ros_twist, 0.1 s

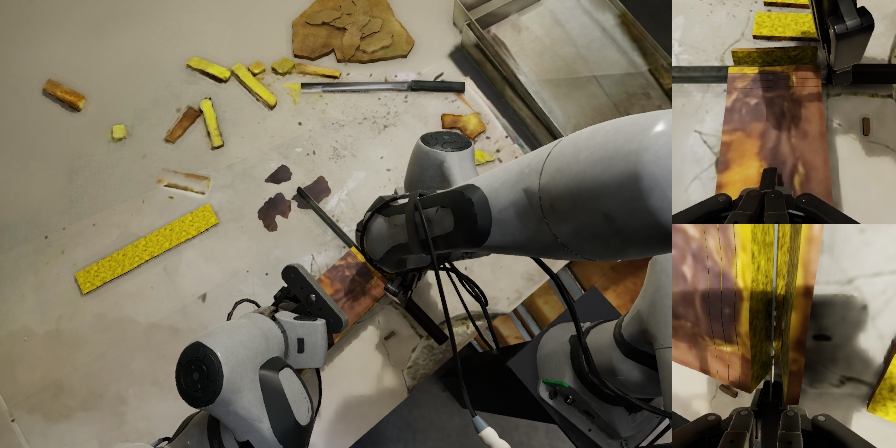R 277 -134 27, -32 33 -89, 14 -91 -39, 17. L 348 2 59, 4 -49 -87, -100 -6 -1, 1. Camera 233 58 943, 24 -19 -95, -61 -79 0

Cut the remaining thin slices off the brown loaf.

right_twist: {linear: {x: 0.001, y: -0.003, z: -0.005}, angular: {x: 0.00, y: 0.00, z: 0.00}}
right_gripper: {position: 0.000}
left_twist: {linear: {x: 0.000, y: 0.000, z: 0.000}, angular: {x: 0.00, y: 0.00, z: 0.00}}
left_gripper: {position: 0.000}
